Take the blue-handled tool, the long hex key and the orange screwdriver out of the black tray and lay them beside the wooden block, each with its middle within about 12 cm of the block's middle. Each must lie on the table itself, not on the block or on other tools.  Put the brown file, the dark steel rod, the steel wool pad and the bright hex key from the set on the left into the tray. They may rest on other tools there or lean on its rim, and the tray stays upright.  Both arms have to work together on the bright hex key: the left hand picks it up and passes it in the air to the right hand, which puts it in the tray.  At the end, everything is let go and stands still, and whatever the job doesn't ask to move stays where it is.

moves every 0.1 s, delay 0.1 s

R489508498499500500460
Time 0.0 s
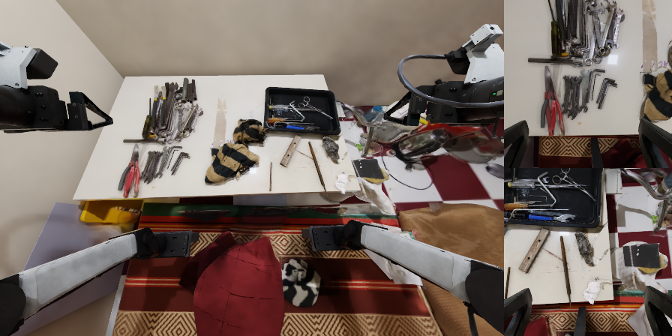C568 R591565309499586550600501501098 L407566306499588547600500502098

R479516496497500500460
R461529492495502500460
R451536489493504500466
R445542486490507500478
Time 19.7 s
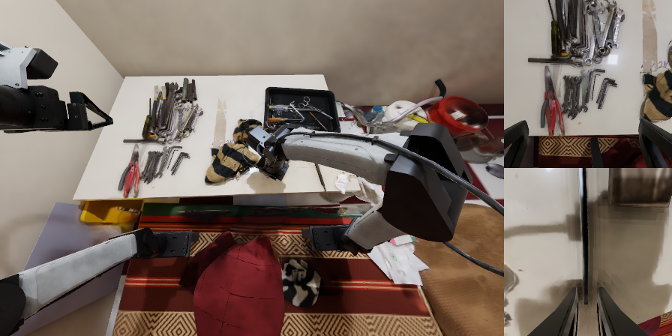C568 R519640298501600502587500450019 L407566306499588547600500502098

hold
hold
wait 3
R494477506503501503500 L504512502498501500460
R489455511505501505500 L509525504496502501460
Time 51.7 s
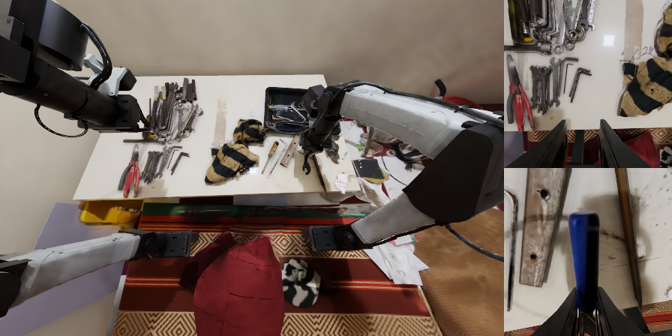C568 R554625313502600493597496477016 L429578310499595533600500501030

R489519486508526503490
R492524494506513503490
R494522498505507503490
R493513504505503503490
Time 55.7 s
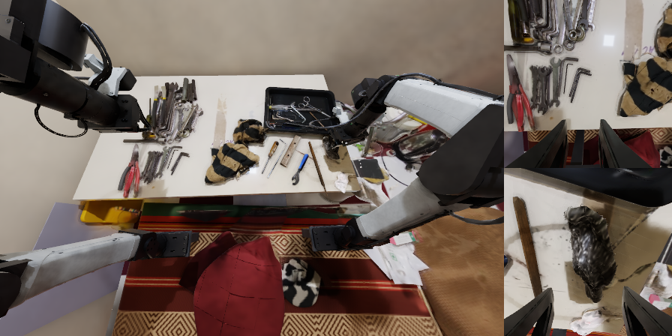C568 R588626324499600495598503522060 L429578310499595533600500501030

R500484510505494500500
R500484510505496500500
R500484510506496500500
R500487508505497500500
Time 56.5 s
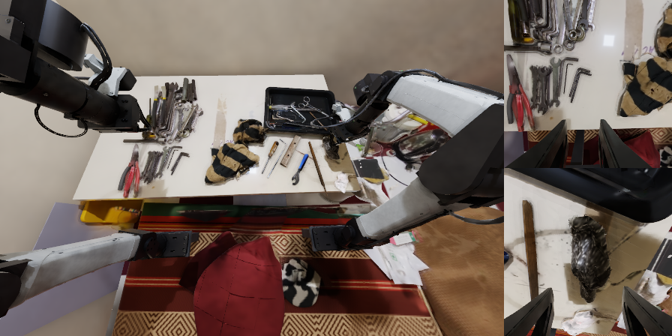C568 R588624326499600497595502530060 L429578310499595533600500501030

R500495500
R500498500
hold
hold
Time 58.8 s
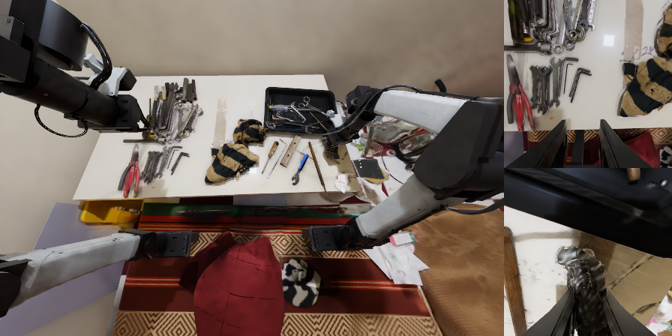C568 R587636330497600502596502526023 L429578310499595533600500501030

R502514493496501499492
R502514493496501499492
R502514493496501499492
R502514493496501499490
R502514493496501499490
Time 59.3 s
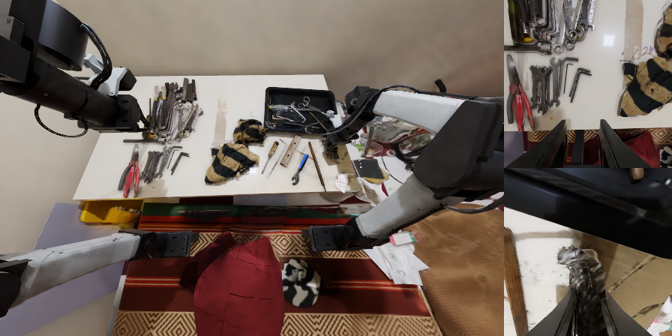C568 R587636330497600502597502526021 L429578310499595533600500501030

R502514493496501499490
R502514493496501499490
R502514493496501499490
R502514493496501499490
R502514493496501499490
R502514493496501499490
R502490500499501498490
R503466507503501498490
R504445510504501498490
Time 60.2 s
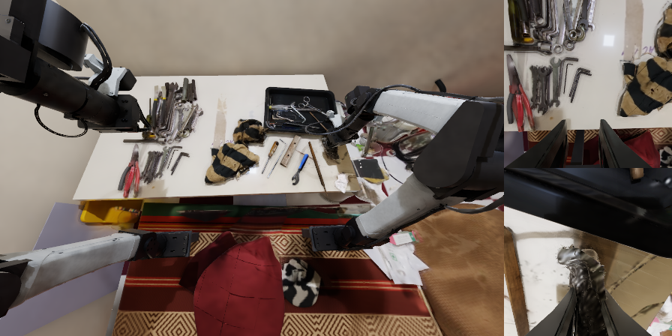C568 R587635329497600501597503526021 L429578310499595533600500501030

R503430514506500498490
R499439528508488498490
R496453543510477497490
R495479549508462496490
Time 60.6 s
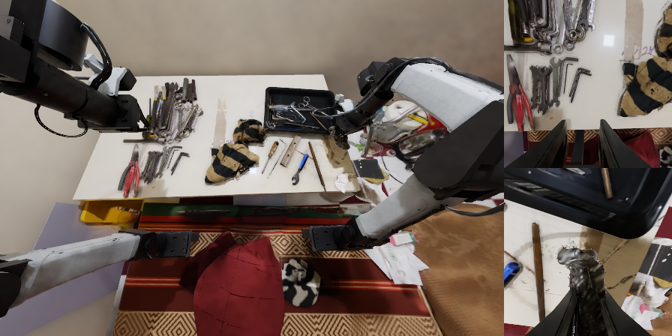C568 R588617334498600503596501529021 L429578310499595533600500501030

R491503547503450495490
R490514542501443493490
R491511542502440492490
R491504546506439491490
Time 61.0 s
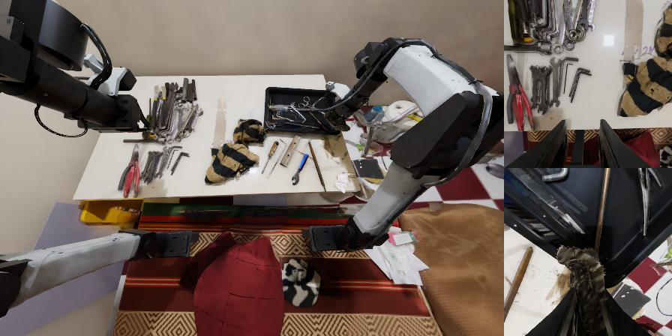C568 R586616350499600508574495567021 L429578310499595533600500501030

R491500552510439490490
R491511549509447489490
R492524544507455490490
R494537528501470493490
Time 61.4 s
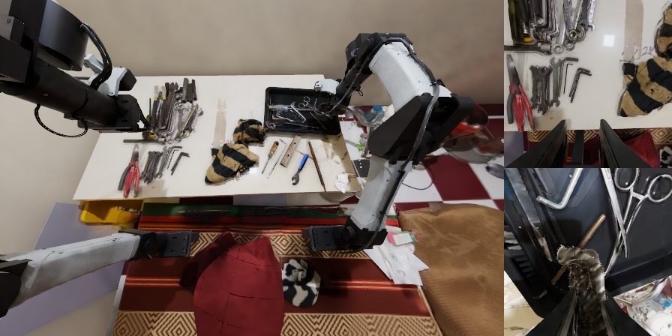C568 R584618367500598518528483594021 L429578310499595533600500501030

R497544512497482496490
R498534504496490497490
R498525499496494498490
R498517498497496499490
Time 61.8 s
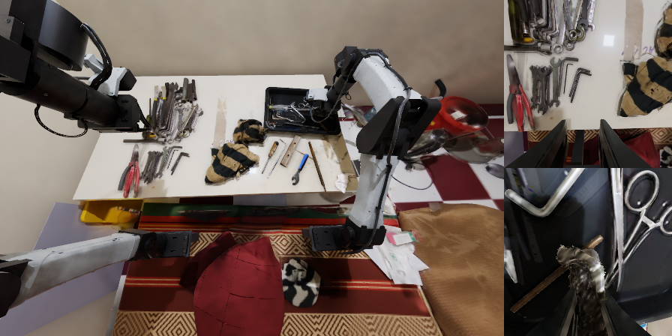C568 R584629372501598517511483598020 L429578310499595533600500501030

R498512498498497499490
R498510497498498499490
R498509497497498499490
R498508497498498499490
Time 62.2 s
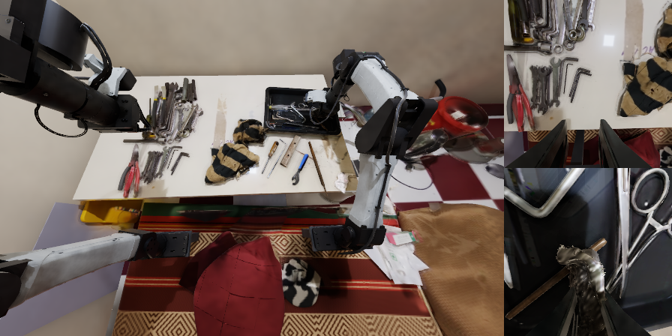C568 R584631372501599517510483598020 L429578310499595533600500501030

R498507498498498499490
R498507497498498499540
R498506497498498499540
R499506497498499500524
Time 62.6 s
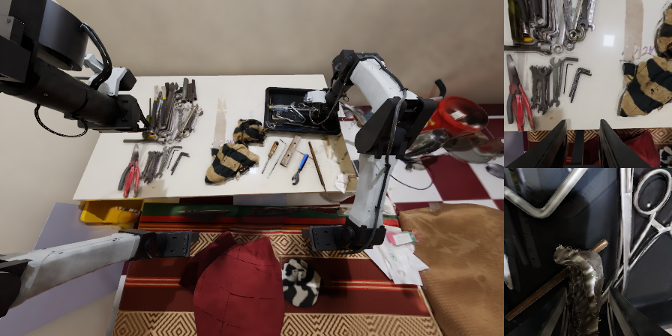C568 R583632372501599517508483598047 L429578310499595533600500501030

R500504498
R501502499
hold
hold
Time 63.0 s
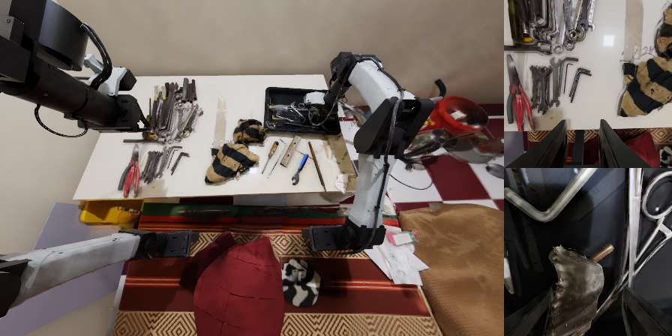C568 R583633372501599515507485599060 L429578310499595533600500501030

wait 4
R500489503503500500500
R500479506506500499500
R500465505508501499500
R501451505510502500500
R498441488507513502500
R495433472505523505500
R490445450500536507500
R486462434495544508500
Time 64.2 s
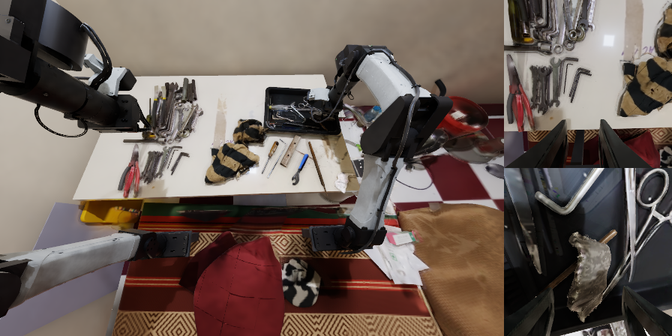C568 R583624365502599514519486597060 L429578310499595533600500501030

R483479426494551507465
R484486425496555506465
R485487426499557505483
R485485429501558504500
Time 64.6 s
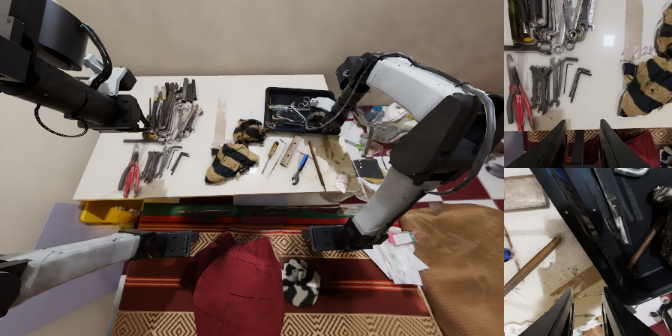C568 R578621338501600500560499580026 L429578310499595533600500501030

R485490431501557503500
R484498433501555502500
R488511456502545502500
R492521478503536502500
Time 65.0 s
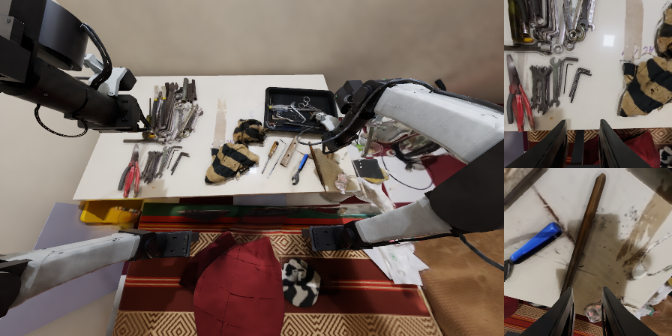C568 R573622313501600496592501540026 L429578310499595533600500501030

R495515494503524502500
R495503496502515502500
R495495502503508502500
R495494503504505502500
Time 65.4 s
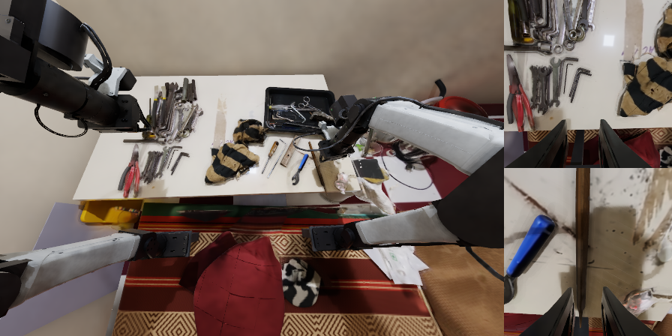C568 R573628309501600496598500518026 L429578310499595533600500501030

R495494503504503502500
R495494503504502502500
R496494502503502502500
R497494502503501502500
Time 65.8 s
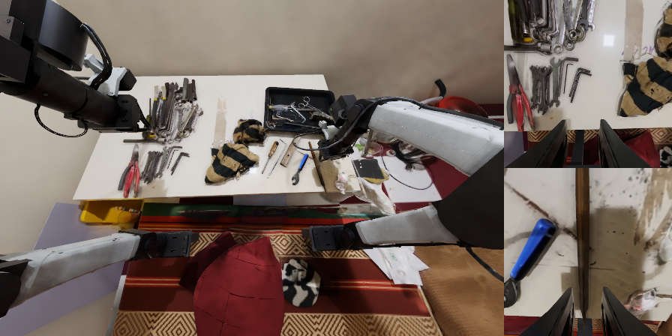C568 R572628310500600497599500515026 L429578310499595533600500501030

R498496501
R499498501
hold
hold
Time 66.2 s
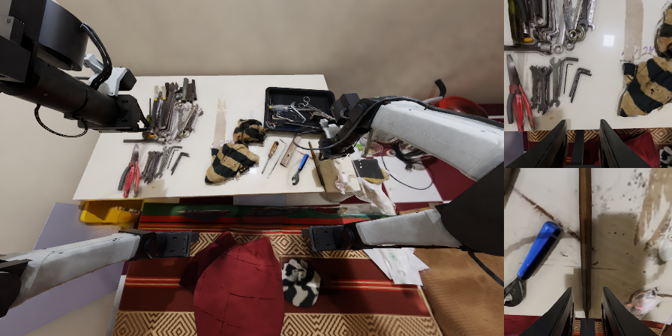C568 R571627310499600499599501515026 L429578310499595533600500501030

hold
R499513500
R498526500499501500500
R499534497
R500538495496501499500
R500534494495500499500
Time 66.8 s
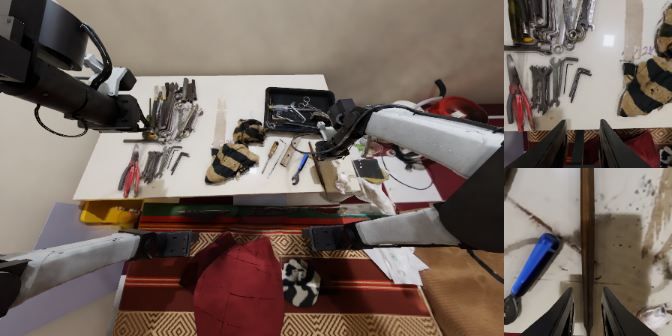C568 R571633311498600503599501514026 L429578310499595533600500501030

R500528494496500499500
R501518496497500499500
R501512497496500499500
R501508498496500499500
